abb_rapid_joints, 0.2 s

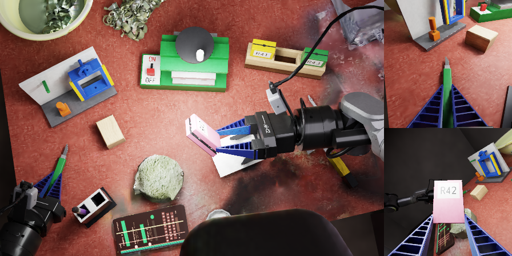R joints -43 -49 70 -64 4 -68 -3, 327 -44 156, 4 100 1, 75 -2 -66, 54. L joints 22 32 3 -88 -58 -30 13, 319 331 14, 82 -36 -43, -40 -92 0, 16. Camera 133 36 1120, 23 -3 -97, -12 -99 0
T_ROB_R: MoveAbsJ [-43.1,-49.1,70.0,-63.8,3.5,-68.1,-2.7], vmax, fine, tool0;
T_ROB_R: g_MoveTo 53.8;
T_ROB_L: MoveAbsJ [21.5,32.2,2.6,-87.9,-57.6,-30.4,12.7], vmax, fine, tool0;
T_ROB_L: g_MoveTo 15.5;

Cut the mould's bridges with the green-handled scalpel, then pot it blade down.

T_ROB_R: MoveAbsJ [-47.1,-51.2,70.3,-66.8,9.3,-63.7,-8.1], vmax, fine, tool0;
T_ROB_R: g_MoveTo 13.3;
T_ROB_L: MoveAbsJ [23.4,35.9,1.5,-93.7,-59.1,-28.4,9.3], vmax, fine, tool0;
T_ROB_L: g_MoveTo 0.0;
